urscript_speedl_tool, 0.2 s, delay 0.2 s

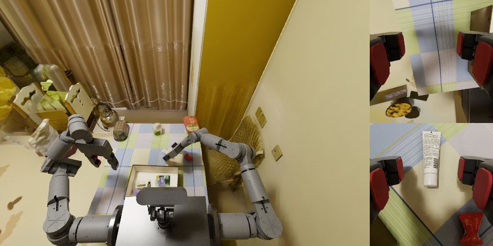R -80 1178 701, -34 89 29, 65 0 76, 106. L -489 1028 511, 0 100 -1, 98 0 -18, 106. Camera 1695, 2 75 66, 100 -3 0

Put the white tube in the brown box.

speedl(in_tool([-0.011, -0.010, 0.023, 0.00, 0.00, 0.00]), a=5) # right
rq_move(0) # right
speedl(in_tool([0.000, 0.000, 0.000, 0.00, 0.00, 0.00]), a=5) # left
rq_move(0) # left
